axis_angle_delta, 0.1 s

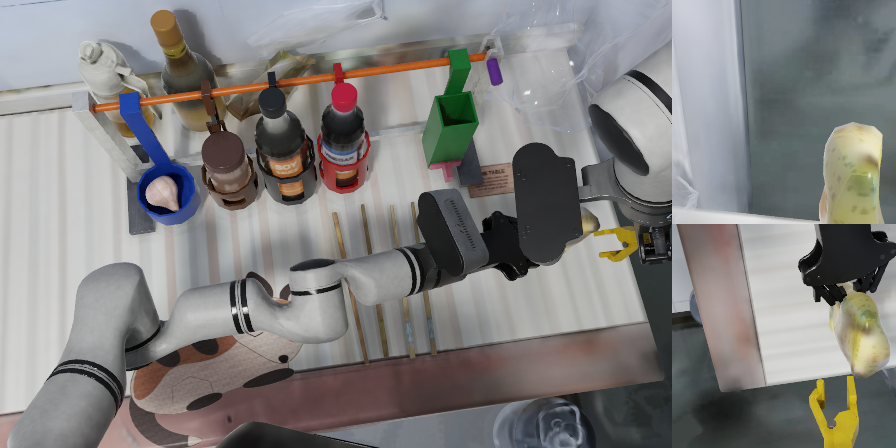R 389 -269 303, 15 -39 -91, 97 24 6, 37. L 420 -207 132, 49 -80 -36, -86 -52 -1, 11. Camera 137 6 892, 31 7 -95, 21 -98 0

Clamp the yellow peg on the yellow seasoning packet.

right position: 2.8 2.3 1.6; rotation: -0.83 0.49 0.24 9.7; gripper: 0.0
left position: -1.1 -1.7 1.1; rotation: 0.25 -0.33 0.91 2.1; gripper: 0.0
